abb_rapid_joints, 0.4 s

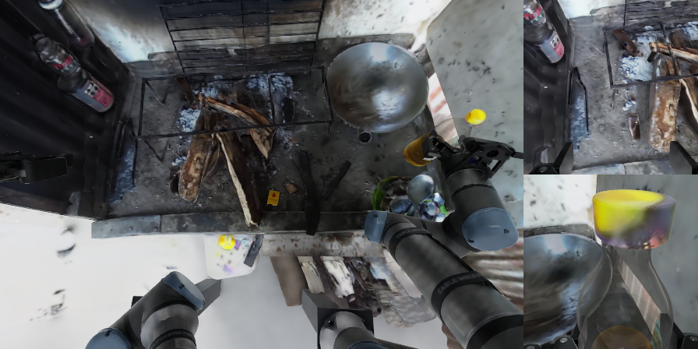R joints -99 -105 -136 35 86 -1, 554 -522 206, 87 -21 -45, -21 -98 4, 69. L joints -44 -52 -110 -85 70 42, 371 338 434, 50 2 -87, -1 -100 -3, 88. Camera 239 -52 813, 29 4 -95, 5 -100 -3
T_ROB_R: MoveAbsJ [-99.0,-105.3,-136.0,34.8,86.4,-0.8], vmax, fine, tool0;
T_ROB_R: g_MoveTo 69.3;
T_ROB_L: MoveAbsJ [-44.5,-52.0,-110.1,-85.2,70.2,42.2], vmax, fine, tool0;
T_ROB_L: g_MoveTo 87.6;

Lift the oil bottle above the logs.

T_ROB_R: MoveAbsJ [-105.1,-89.1,-127.2,9.6,104.0,-9.9], vmax, fine, tool0;
T_ROB_R: g_MoveTo 29.1;
